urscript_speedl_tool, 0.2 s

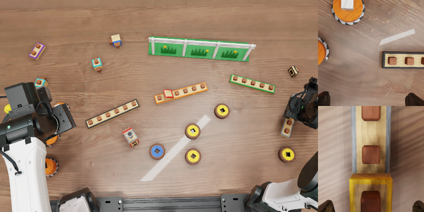R 453 855 272, 11 97 23, 91 -1 -40, 57. L -281 738 214, -3 93 37, 90 -14 42, 57. Camera 903, 0 94 33, 100 0 0

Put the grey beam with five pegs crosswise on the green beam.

speedl(in_tool([0.000, 0.001, 0.033, 0.00, -0.01, 0.00]), a=5) # right
rq_move(99) # right
speedl(in_tool([0.000, 0.000, 0.000, 0.00, 0.00, 0.00]), a=5) # left
rq_move(97) # left
